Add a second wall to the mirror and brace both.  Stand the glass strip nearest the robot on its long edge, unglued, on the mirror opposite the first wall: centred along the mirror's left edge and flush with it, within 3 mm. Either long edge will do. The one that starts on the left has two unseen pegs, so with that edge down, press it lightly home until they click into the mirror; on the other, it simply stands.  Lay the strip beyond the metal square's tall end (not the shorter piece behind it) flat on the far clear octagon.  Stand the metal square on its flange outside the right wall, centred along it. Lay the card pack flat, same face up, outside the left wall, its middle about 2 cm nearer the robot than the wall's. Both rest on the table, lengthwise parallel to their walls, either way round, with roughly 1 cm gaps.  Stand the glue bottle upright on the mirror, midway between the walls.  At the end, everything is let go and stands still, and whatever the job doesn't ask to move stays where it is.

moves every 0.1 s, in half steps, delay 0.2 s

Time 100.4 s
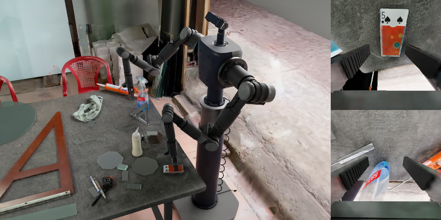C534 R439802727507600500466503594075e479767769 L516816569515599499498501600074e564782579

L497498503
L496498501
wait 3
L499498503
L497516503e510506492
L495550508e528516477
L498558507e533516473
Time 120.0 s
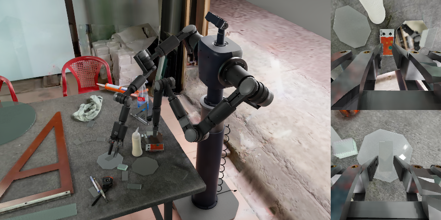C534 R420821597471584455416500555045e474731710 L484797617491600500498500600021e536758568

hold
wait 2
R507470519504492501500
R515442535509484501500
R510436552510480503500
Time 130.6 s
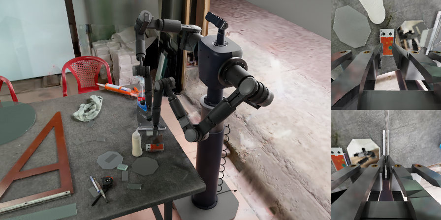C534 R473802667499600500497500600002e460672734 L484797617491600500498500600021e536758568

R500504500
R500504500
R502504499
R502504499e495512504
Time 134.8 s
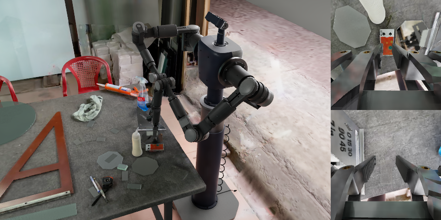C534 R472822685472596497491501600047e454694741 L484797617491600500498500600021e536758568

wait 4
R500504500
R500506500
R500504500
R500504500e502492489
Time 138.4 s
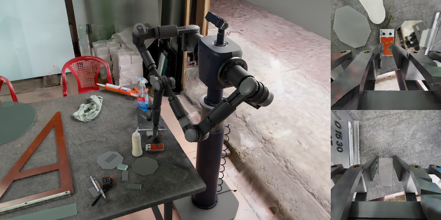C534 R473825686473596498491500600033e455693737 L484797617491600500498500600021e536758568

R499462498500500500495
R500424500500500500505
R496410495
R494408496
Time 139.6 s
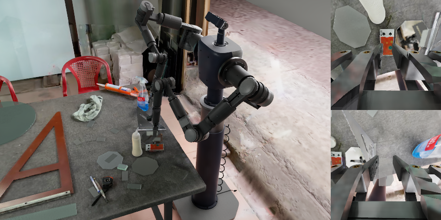C534 R473787684473596497492501600033e461663746 L484797617491600500498500600021e536758568

L499500504506500498500e502502499
L499498520518500496500e507506495
L498494537533502492500e511512490
L494482547548502491500e519518487
L482464551559498493500e522522485
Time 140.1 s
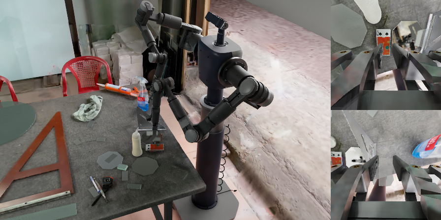C534 R473787684473596497492501600033e461663746 L483796622494599513499487599021e537759567

L473444550565496498500e526524484
L463422539569494503500e527524486
L452406522569490507500e528524488
L449402501561488510500e528522490
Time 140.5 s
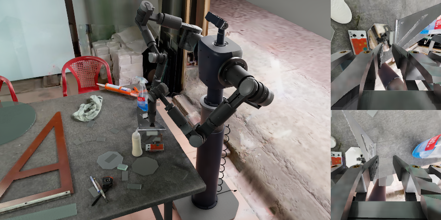C534 R473787684473596497492501600033e461663746 L478784633496581558498442581021e542764564

L455410487551488511500e524518491
L460426478538486512500e521516494
L477458483522490507500e514510497
L493486492510498503500e506504498
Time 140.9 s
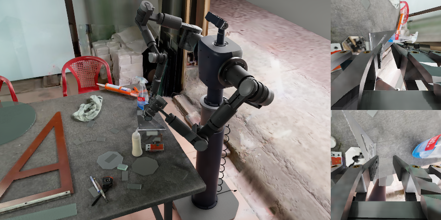C534 R473787684473596497492501600033e461663746 L468765632484552584499415553021e547767562

hold
hold
hold
hold
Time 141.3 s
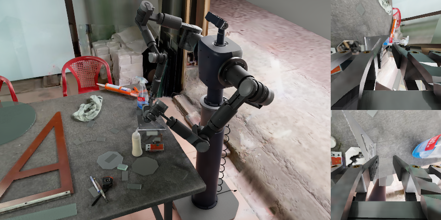C534 R473787684473596497492501600033e460664747 L468763631482548586500413549021e548769562

R499496475493500498500e494510506
R493484409475500496500e483538517
R478462344456502495500e472568527
R453436319445506495500e469586537
R429418334445512495500e472590540
R420422378454516497500e481578535
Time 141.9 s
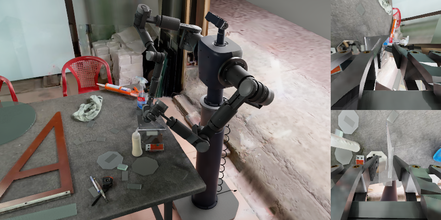C534 R468778657474592471492528596033e456674751 L468763631482548586500413549021e548769562

R439448433471512498500e489552523
R475482479490506497500e497520510
R495498498
R499500498
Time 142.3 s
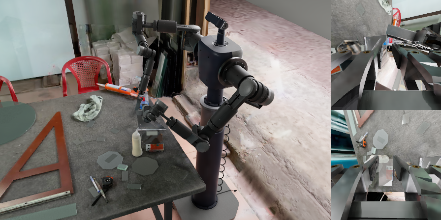C534 R455767639472584453500549587033e453685756 L468763631482548586500413549021e548769562

hold
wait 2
L498506511e500500500
L495520532500504500500e500500500
L498526535e498500501
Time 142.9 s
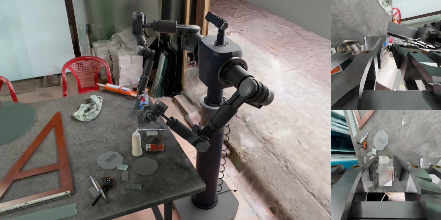C534 R455767639472584453500549587033e453686756 L467763632482548586500413549021e548769562

L500514517e501500502
L501504504
hold
hold
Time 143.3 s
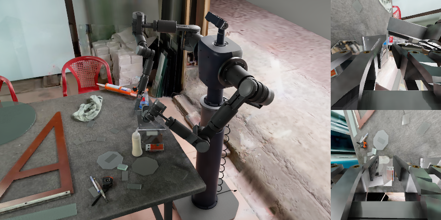C534 R455767639472584453500549587033e453686756 L467766637484548586501413549021e548769562

hold
L500500500500502500479
L500502500500502500479
L500500500500500500489
hold
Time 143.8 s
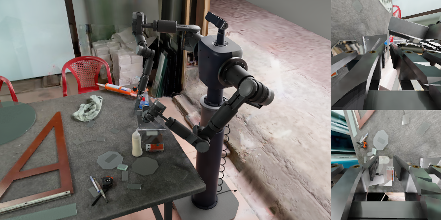C534 R455767639472584453500549587033e453686756 L467766637485548587501412548002e548769562

hold
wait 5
R501500502500500500516
R501500502500500500516
R500500500500500500512
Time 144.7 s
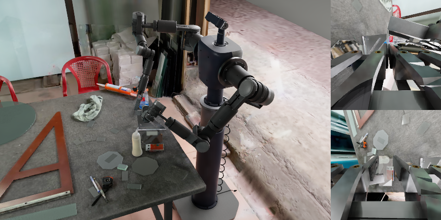C534 R455767639472584453500549587036e453686756 L467766637485548587501412548002e548769562

hold
hold
hold
hold
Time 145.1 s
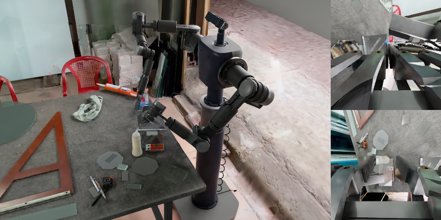C534 R455767639472584453500549587047e453685756 L467766637485548587501412548002e548769562

R507470512
R513438525
R508420523503496501500
R505420515506492500500
R500452506
R496484499e505478502
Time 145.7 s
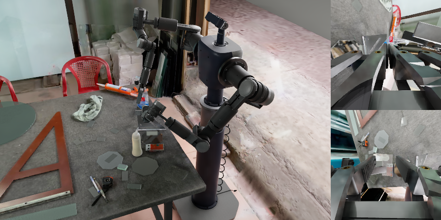C534 R459753644475586454498546589047e455679759 L467766637485548587501412548002e548769562

Re504486501
hold
hold
hold
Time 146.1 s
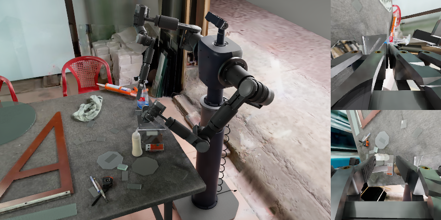C534 R458751644475585455497546589047e455675760 L467766637485548587501412548002e548769562

L503512503495500498498e498500501
L512546509483502493498e498500505
L524586515469504490498e496500512
L535616515455506489498e495502517
L545632507445508488498e494502524
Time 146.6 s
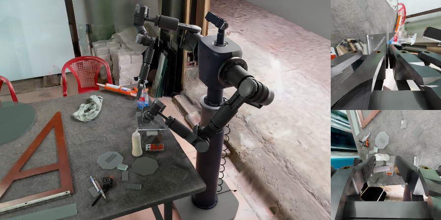C534 R458751644475585455497546589047e455675760 L469776637487559579498420560002e548769563

L547630496439506490498e492500526
L543618482437504495498e494502530
L535596473437504502498e495502532
L525570470441502509498e495502532
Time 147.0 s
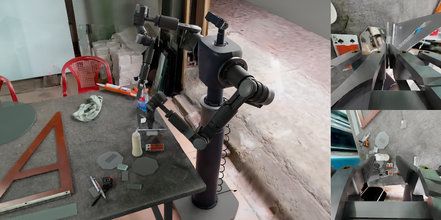C534 R458751644475585455497546589047e455675760 L478804635494589545495454589002e546769568

L515546471447500513498e498502529
L509526478458500513498e498502524
L504512488471500513498e499502520
L502504495484500508498e502502510
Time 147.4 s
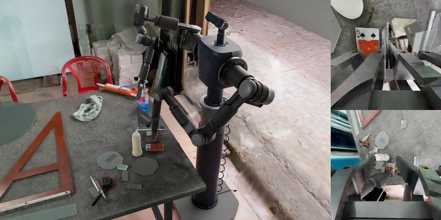C534 R458751644475585455497546589047e455675760 L481815627486599507496493600002e545769574

L502502499494502502498e501500504
hold
hold
hold
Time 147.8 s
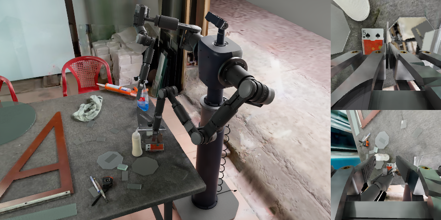C534 R458751644475585455497546589047e455675760 L481816627483599499496500600002e545769576

hold
L502500499
L504502501
L504502501
L504502501
Le510510511
L502504499e510510511
L501506504
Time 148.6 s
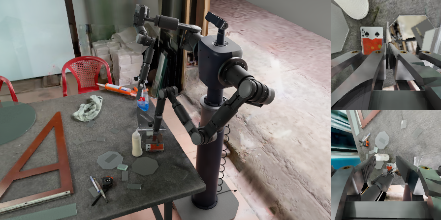C534 R458751644475585455497546589047e455675760 L482816626483599499496501600002e546770576

L501506502
L500504500
L500504500
L500504500
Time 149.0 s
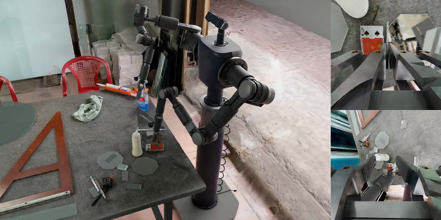C534 R458751644475585455497546589047e455675760 L482817627483599499496500600002e547771577

L502504499
Le509508507
Le507506508
hold
